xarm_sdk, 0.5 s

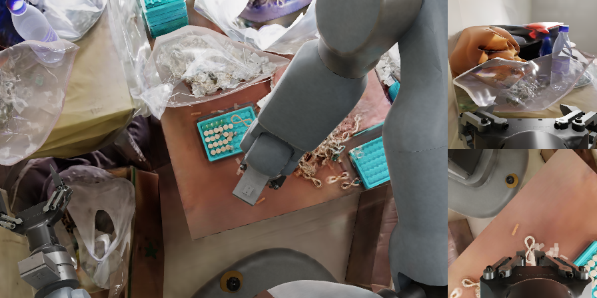R 289 -178 29, 0 0 -100, 91 42 0, 15. L 536 212 153, 95 -14 -28, -15 -99 -1, 103. Camera 168 -2 1117, 20 -13 -97, -56 -83 0
right.set_servo_cartesian([288.9, -178.5, 29.3, -180.0, 0.2, 115.0])
right.set_gripper_position(123)
left.set_servo_cartesian([535.6, 211.8, 153.4, -177.4, -73.6, -11.2])
left.set_gripper_position(850)

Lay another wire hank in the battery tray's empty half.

right.set_servo_cartesian([290.3, -181.1, 13.2, -180.1, 0.2, 114.8])
right.set_gripper_position(134)
